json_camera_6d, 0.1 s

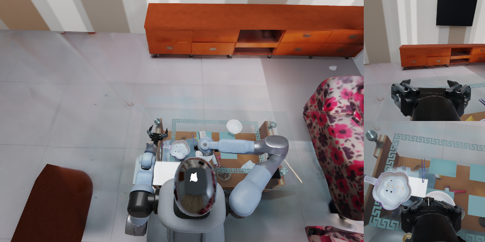R 120 194 1372, -5 21 98, 99 -12 8, 4. L -155 37 1391, 18 -69 70, 98 18 -8, 103. Camera 1384, 1 -48 -88
{"right": {"position": [0.120, 0.194, 1.372], "rotation": [-0.136, -0.971, 0.198, 0.989, -0.122, 0.080], "gripper": 0.004}, "left": {"position": [-0.155, 0.037, 1.391], "rotation": [0.066, -0.701, -0.710, 0.981, 0.176, -0.082], "gripper": 0.103}}

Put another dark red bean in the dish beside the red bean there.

{"right": {"position": [0.058, 0.181, 1.384], "rotation": [-0.135, -0.970, 0.200, 0.989, -0.120, 0.084], "gripper": 0.001}, "left": {"position": [-0.155, 0.037, 1.391], "rotation": [0.066, -0.701, -0.710, 0.981, 0.176, -0.082], "gripper": 0.103}}
